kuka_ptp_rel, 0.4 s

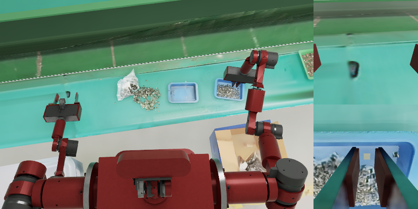R joints 140 -76 -87 -65 7 116 0, 532 -440 21, -1 0 -100, -18 -98 0, 15. L joints -64 -91 104 -131 25 39 -18, 470 434 80, 93 2 -37, 2 -100 0, 92. Camera -13 -7 1289, 33 -1 -94, -3 -100 0

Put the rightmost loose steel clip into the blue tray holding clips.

R: PTP_REL {A1 0.31, A2 0.06, A3 0.05, A4 -0.81, A5 -0.06, A6 1.12, A7 0.12}
R: GRIP(20.4)
